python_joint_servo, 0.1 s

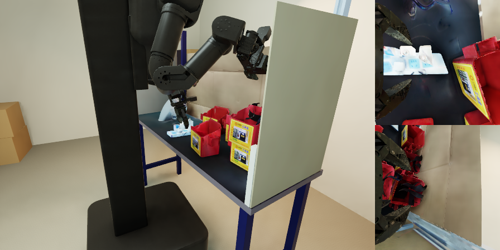R joints 18 -9 -26 -154 16 71 58, 381 -319 385, 78 25 -57, 31 -95 0, 95. L joints 22 29 -17 -113 61 57 44, 197 184 30, 21 -4 -98, -6 -100 3, 95. Camera -312 -961 489, 40 86 -32, 91 -42 0
right.servo_j([0.322, -0.148, -0.462, -2.689, 0.277, 1.248, 1.009])
right.gripper.move(0.095)
left.servo_j([0.378, 0.498, -0.303, -1.976, 1.069, 0.996, 0.763])
left.gripper.move(0.095)

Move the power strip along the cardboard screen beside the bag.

left.servo_j([0.361, 0.494, -0.326, -1.934, 1.038, 0.969, 0.732])
